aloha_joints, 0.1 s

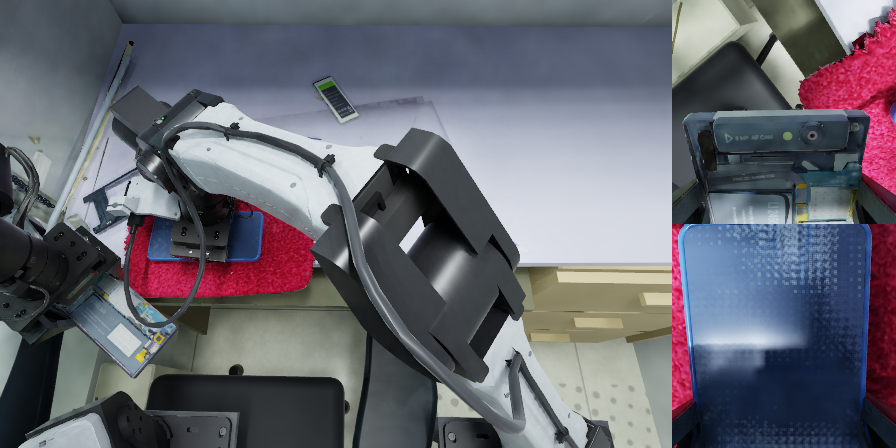R joints 54 135 111 -55 -10 -35, 272 191 39, -2 26 -96, 100 1 -2, 75. L joints 24 71 47 -67 0 -31, 167 304 90, -1 0 -100, 82 -58 -1, 70. Camera 55 -3 569, 41 2 -91, 2 -100 -1
[0.415, 1.245, 0.829, -1.161, 0.000, -0.541, 0.72, 0.939, 2.348, 1.935, -0.959, -0.176, -0.617, 0.76]

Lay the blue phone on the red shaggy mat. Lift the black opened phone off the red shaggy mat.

[0.415, 1.245, 0.829, -1.161, 0.000, -0.541, 0.59, 0.946, 2.363, 1.927, -0.926, -0.159, -0.605, 0.99]
